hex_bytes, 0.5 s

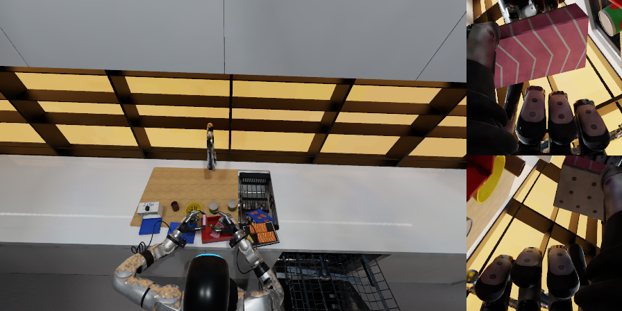R -62 821 383, -100 1 2, -2 33 -94, 59, tips -11 -59 143, -11 -134 145, 3 -82 91, 19 -84 92, 32 -91 84. L -108 794 374, 100 3 0, 1 -33 94, 43, tips -5 75 140, -5 132 142, 6 89 85, 19 95 84, 32 100 78. Camera 963, 2 71 71, 100 -3 0

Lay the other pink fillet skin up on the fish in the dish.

8008008008008008003988008008008008008008008008008008008008008008007FF7FF7FE800800800A44800800800800800800800800800800800800800800800
